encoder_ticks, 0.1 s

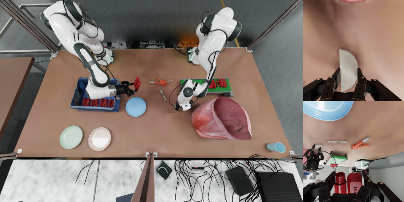R joints -3 20 26 -115 58 112 50, 446 -124 233, -41 76 -50, -88 -47 -1, 64. L joints -22 34 -5 -111 4 146 -93, 552 260 20, 0 0 -100, 91 -42 0, 40. Camera 869 24 1056, -34 -1 -94, 0 100 -2
2010,2280,2346,734,2705,3328,2616,64,1803,2439,1992,780,2091,3704,985,40

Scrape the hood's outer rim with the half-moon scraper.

2010,2280,2346,734,2705,3328,2616,24,1803,2438,1992,780,2091,3704,985,7
